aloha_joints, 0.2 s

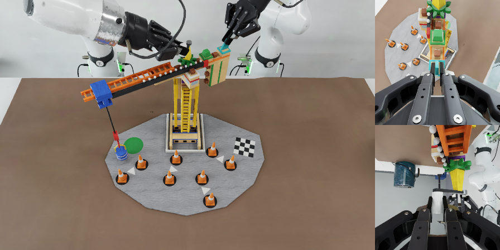R joints 15 1 0 -96 60 96 85, 493 -28 451, -21 84 -50, -97 -24 0, 17. L joints -40 -36 4 -133 -18 127 35, 386 108 403, 27 -50 -82, -87 -49 1, 10. Camera 1055 -45 890, -59 4 -81, 3 100 3
[-0.691, -0.635, 0.066, -2.316, -0.308, 2.219, 0.603, 0.11, 0.255, 0.015, 0.008, -1.671, 1.055, 1.669, 1.482, 0.20]

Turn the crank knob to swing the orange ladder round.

[-0.649, -0.693, -0.011, -2.374, -0.282, 2.262, 0.484, 0.11, 0.264, 0.024, 0.017, -1.665, 1.057, 1.684, 1.492, 0.09]
